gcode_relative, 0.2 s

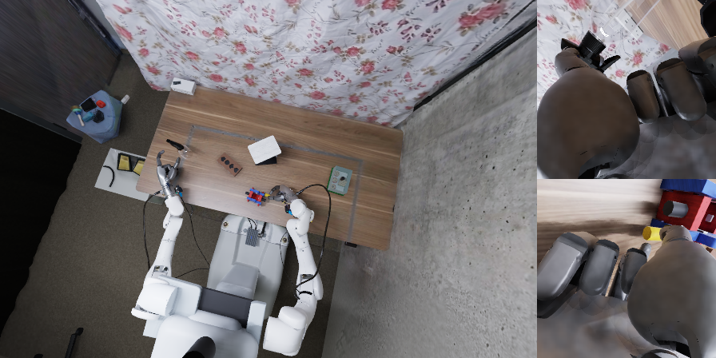R 471 -50 50, -35 69 -63, -75 19 63, 21, tips -26 -154 233, -23 -182 232, 0 -139 141, 17 -145 132, 34 -150 121. L 531 502 132, 96 -20 -20, 19 98 -8, 83, tips -53 123 236, -54 222 233, -8 139 139, 10 147 132, 30 150 125. Camera 310 -83 1305, 19 5 -98, 25 -97 0

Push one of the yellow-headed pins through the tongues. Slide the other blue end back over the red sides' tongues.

T1 G91 G1 X1.9 Y-2.3 Z24.7 A-0.8 B-4.1 C0.9 S32.7
T1 M100 (thumb) -1.9 4.5 1.5
T1 M100 (index) -1.5 -5.3 1.6
T2 G91 G1 X0.0 Y0.0 Z0.0 A0.0 B0.0 C0.0 S85.2
